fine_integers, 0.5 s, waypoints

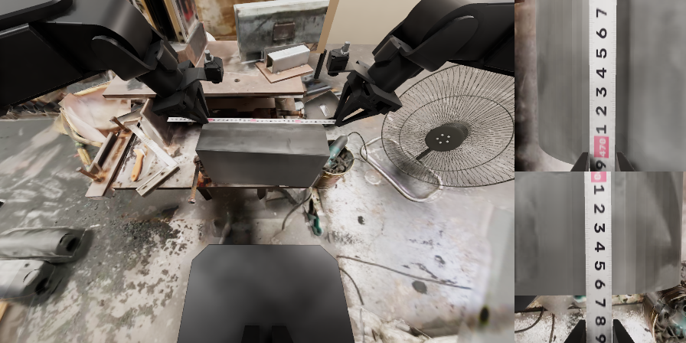R 499 -152 215, 1 35 -94, 100 -4 -1, 15. L 510 148 213, 15 -35 -93, -98 3 -17, 15. Base. Camera 221 23 466, 50 1 -86, 1 -100 -1
49886,-15235,21504,-20703,-19782,-3712,1455,50998,14799,21254,20253,-21609,5458,1457,0,0,0

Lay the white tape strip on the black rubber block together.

48167,-19973,21338,-20731,-19797,-3871,0,49383,10066,20953,20185,-21607,5521,0,0,0,4
